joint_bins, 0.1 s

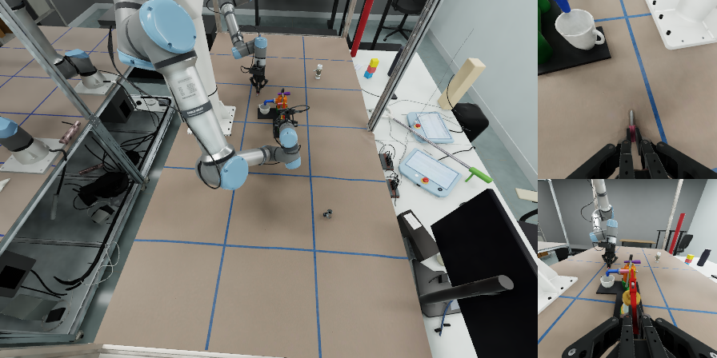R joints 41 -62 67 17 129 9, 447 -136 146, -3 89 -46, 100 5 4, 12. L joints -23 -89 -108 -132 -112 23, 261 306 18, -6 -25 -97, -98 21 0, 11. Camera 402 -1118 1009, -2 56 -83, 100 6 1

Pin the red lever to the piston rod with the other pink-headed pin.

128 128 128 128 128 128 0 127 129 125 130 127 128 0
